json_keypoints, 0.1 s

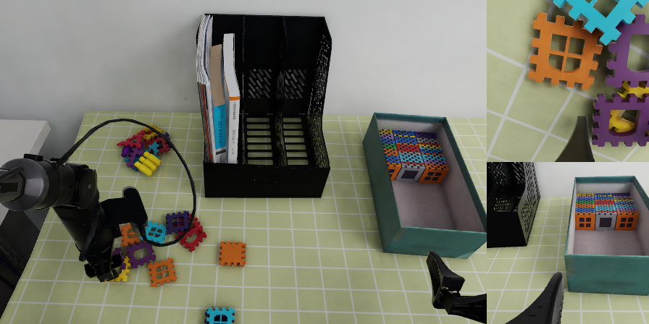R 169 -293 151, 93 2 -36, 1 -100 -5, 100. L 227 270 21, -3 1 -100, -90 -45 2, 56. Camera -55 34 629, 65 -1 -76, 1 -100 1
{"right": {"points": [57.4, -296.2, 194.2, 168.8, -233.4, 153.6, 169.7, -353.0, 147.9]}, "left": {"points": [230.5, 268.3, 141.4, 193.2, 252.7, 22.2, 261.0, 286.4, 20.6]}}

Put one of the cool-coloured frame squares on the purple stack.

{"right": {"points": [57.5, -296.2, 194.3, 168.8, -233.5, 153.8, 169.8, -353.1, 148.2]}, "left": {"points": [230.1, 265.8, 138.3, 193.0, 249.9, 19.0, 261.5, 283.7, 17.7]}}
